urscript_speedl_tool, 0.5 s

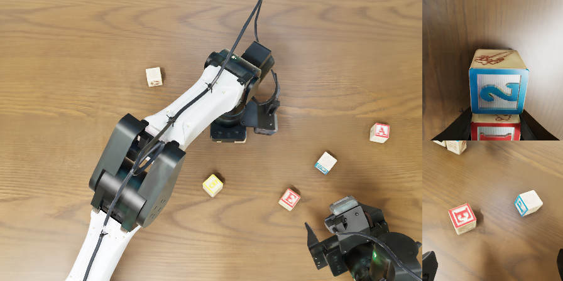R 222 813 143, -25 59 77, 89 -17 42, 89. L 33 888 335, -2 100 -2, 2 -2 -100, 30. Camera 914, 0 94 34, 100 0 0

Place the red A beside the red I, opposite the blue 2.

speedl(in_tool([0.019, 0.108, 0.062, 0.14, -0.43, -0.39]), a=5) # right
rq_move(56) # right
speedl(in_tool([0.006, -0.008, -0.062, 0.11, 0.10, 0.00]), a=5) # left
rq_move(54) # left
